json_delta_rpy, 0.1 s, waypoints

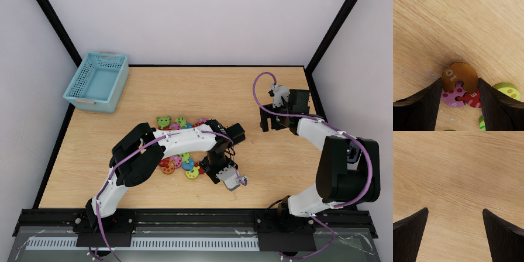R 374 -305 76, 66 17 -73, 27 -96 2, 76. L 183 -75 30, -27 -18 -95, -56 83 0, 49. Camera -119 -3 849, 50 0 -86, 0 -100 0

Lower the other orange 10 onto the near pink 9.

{"right": {"position": {"x": 0.0, "y": 0.3, "z": -0.4}, "rotation": {"roll": 0.1, "pitch": 0.1, "yaw": -0.1}, "grip": 0.86}, "left": {"position": {"x": 1.2, "y": -2.0, "z": -0.3}, "rotation": {"roll": -1.9, "pitch": -1.5, "yaw": -5.2}, "grip": 0.41}}
